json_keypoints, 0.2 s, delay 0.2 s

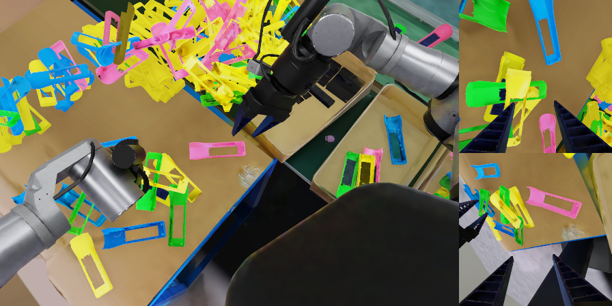R 377 -154 238, 5 62 -79, -24 -76 -61, 61. L 468 98 171, 40 -7 -91, 77 -51 38, 58. Camera 153 28 878, 29 -18 -94, -53 -85 0
{"right": {"points": [371.4, -228.4, 332.0, 386.8, -123.6, 262.5, 367.2, -185.0, 213.1]}, "left": {"points": [419.8, 106.3, 280.5, 498.2, 78.3, 185.7, 437.8, 118.3, 156.2]}}

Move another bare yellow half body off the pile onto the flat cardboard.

{"right": {"points": [371.6, -228.6, 332.1, 387.2, -123.5, 262.9, 367.3, -185.6, 212.8]}, "left": {"points": [363.7, 59.1, 273.6, 431.9, 34.7, 170.1, 377.9, 89.3, 151.8]}}
